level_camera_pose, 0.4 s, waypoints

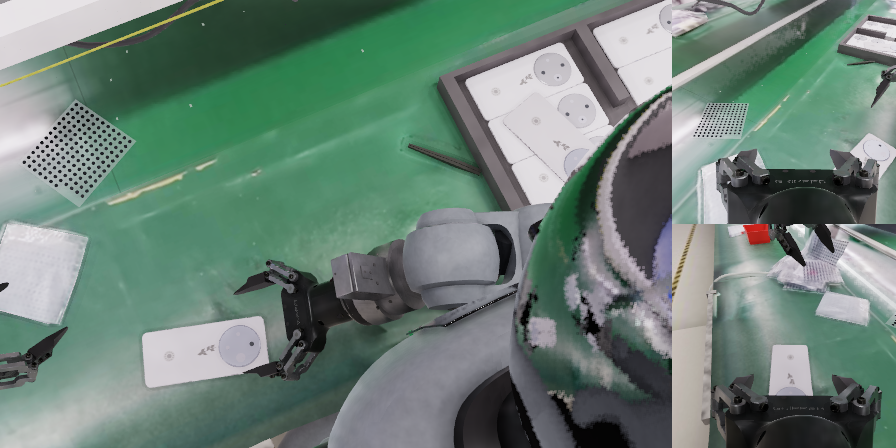R -114 921 166, -78 61 -12, -16 0 99, 93. L -339 861 185, 45 62 65, 82 0 -57, 88. Camera 1012, 0 95 31, 100 0 0
R472730292422561488484500599093 L415715296545562565582500443088

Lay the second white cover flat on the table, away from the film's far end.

R471729291421560488484500599094 L415715296545562565582500443089
